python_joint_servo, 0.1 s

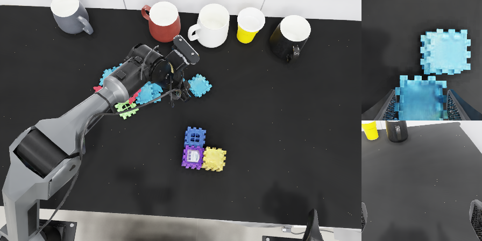R joints -4 -2 -30 -6 64 6, 97 -330 201, 89 -13 -44, -15 -99 -2, 100. L joints -35 125 -105 -4 55 16, 423 4 46, 23 -26 -94, -74 -67 0, 49. Camera 98 -28 798, 28 2 -96, 8 -100 0
right.servo_j([-0.063, -0.036, -0.526, -0.107, 1.124, 0.113])
right.gripper.move(0.100)
left.servo_j([-0.617, 2.187, -1.838, -0.070, 0.955, 0.276])
left.gripper.move(0.049)

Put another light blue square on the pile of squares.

left.servo_j([-0.618, 2.184, -1.842, -0.062, 0.946, 0.273])
left.gripper.move(0.039)
